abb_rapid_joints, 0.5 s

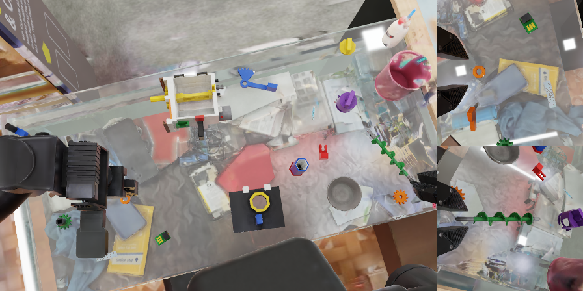R joints 68 -29 -65 -142 -32 54 56, 170 -425 30, 38 36 -85, 40 -90 -19, 21. L joints -85 64 -91 -122 -15 -44 -82, 304 202 55, 1 0 -100, 23 97 0, 36. Camera 167 23 961, 20 -5 -98, -24 -97 0
T_ROB_R: MoveAbsJ [67.9,-29.1,-64.8,-142.4,-32.2,53.9,56.4], vmax, fine, tool0;
T_ROB_R: g_MoveTo 21.1;
T_ROB_L: MoveAbsJ [-84.6,64.2,-90.9,-122.1,-15.2,-44.3,-82.3], vmax, fine, tool0;
T_ROB_L: g_MoveTo 36.0;

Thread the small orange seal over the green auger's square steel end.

T_ROB_R: MoveAbsJ [66.9,-29.9,-62.5,-142.0,-31.9,54.0,54.7], vmax, fine, tool0;
T_ROB_R: g_MoveTo 21.3;
T_ROB_L: g_MoveTo 37.4;
